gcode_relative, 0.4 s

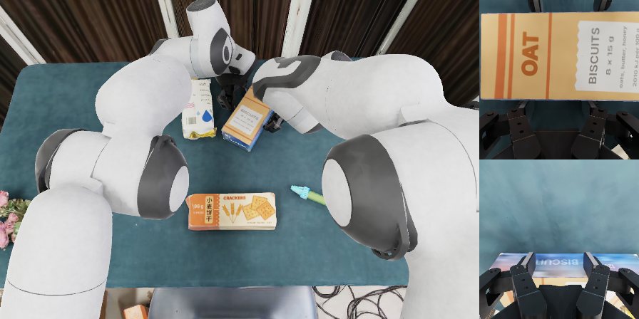R 644 -99 32, 18 37 -91, -89 45 1, 60. L 712 1 19, -14 -25 -96, -88 47 1, 60. Camera 128 -20 857, 42 2 -91, 1 -100 -2

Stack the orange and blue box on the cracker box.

T1 G91 G1 X2.3 Y5.2 Z1.3 A-0.1 B-0.1 C-0.2 S60.4
T2 G91 G1 X-3.1 Y-5.6 Z1.1 A0.0 B0.0 C0.0 S59.9
